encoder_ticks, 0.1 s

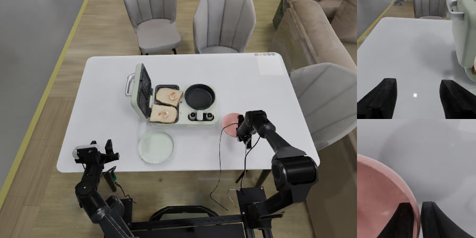R joints 9 95 -61 1 53 89, 318 -251 85, 11 2 -99, -99 -13 -11, 6. L joints 48 33 -17 -71 40 82, 226 334 218, 92 9 -37, 10 -100 -2, 43. Camera -84 15 957, 50 2 -87, 1 -100 -2
2146,3126,1359,2062,2646,3056,6,2591,2421,1857,1246,2507,2975,43

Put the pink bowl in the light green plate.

2148,3117,1351,2058,2655,3061,0,2591,2421,1857,1246,2507,2975,42
